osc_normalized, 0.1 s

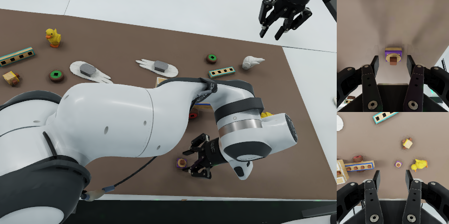R 553 -376 327, -5 0 -100, -7 -100 0, 47. L 248 -166 31, 4 51 -86, -100 8 -1, 54. Camera 8 11 714, 52 -15 -84, -2 -99 16

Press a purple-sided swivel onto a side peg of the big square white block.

[0.000, 0.000, 0.000, 0.000, 0.000, 0.000, -0.08, -0.002, 0.006, -0.012, 0.000, 0.000, 0.000, -0.22]
